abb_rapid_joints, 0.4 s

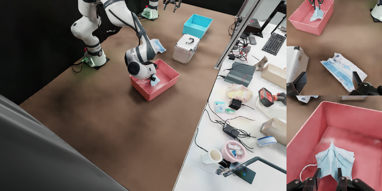R joints 5 25 -19 -119 52 118 -140, 543 -518 92, -2 62 -79, 100 2 -1, 35. L joints -26 -5 -18 -127 -47 141 78, 395 52 336, 1 -62 -79, -100 -1 0, 88. Camera 859 -1158 865, -29 50 -82, 85 52 2
T_ROB_R: MoveAbsJ [5.0,25.1,-18.8,-118.9,52.0,117.8,-139.9], vmax, fine, tool0;
T_ROB_R: g_MoveTo 34.8;
T_ROB_L: MoveAbsJ [-26.4,-5.5,-17.5,-126.8,-46.6,140.6,78.0], vmax, fine, tool0;
T_ROB_L: g_MoveTo 87.7;

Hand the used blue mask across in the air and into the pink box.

T_ROB_R: MoveAbsJ [4.5,27.9,-18.1,-116.7,53.0,118.2,-140.2], vmax, fine, tool0;
T_ROB_R: g_MoveTo 0.4;
T_ROB_L: g_MoveTo 88.0;
